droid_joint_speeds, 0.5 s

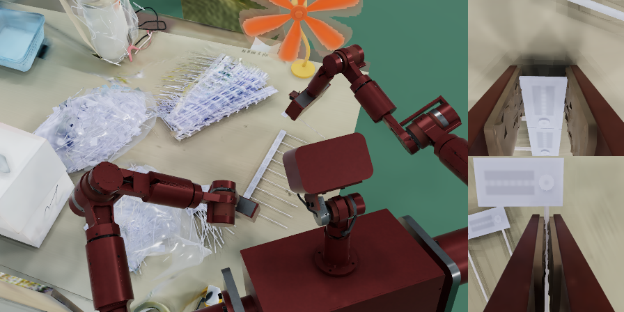R joints -3 84 61 -43 35 86 -15, 640 -221 76, 22 16 -96, 50 -87 -3, 1. L joints -33 91 35 -102 -76 46 114, 387 56 17, 20 -19 -96, 70 72 0, 19. Camera -138 226 1161, 52 -16 -84, -29 -96 0

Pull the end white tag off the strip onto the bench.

[-0.02, 0.00, 0.01, -0.05, 0.00, 0.00, 0.15, 1.00, 0.00, 0.00, 0.00, 0.00, 0.00, 0.00, 0.00, 0.85]
